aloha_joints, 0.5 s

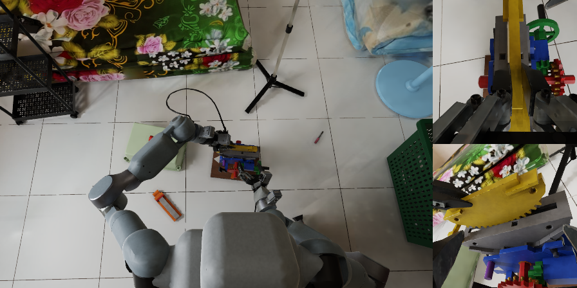R joints -74 46 -20 113 53 22 32, 400 -95 265, 91 26 -32, 8 -88 -47, 100. L joints 19 -53 29 -86 -12 17 58, 465 -30 289, 0 -70 -71, -99 11 -11, 11. Camera 59 51 1515, 32 0 -95, 0 -100 0
[0.327, -0.933, 0.507, -1.499, -0.216, 0.300, 1.020, 0.11, -1.296, 0.801, -0.356, 1.976, 0.918, 0.384, 0.553, 0.99]

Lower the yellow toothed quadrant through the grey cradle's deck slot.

[0.269, -0.999, 0.522, -1.364, -0.253, 0.323, 1.122, 0.00, -1.296, 0.801, -0.356, 1.976, 0.918, 0.384, 0.553, 1.00]
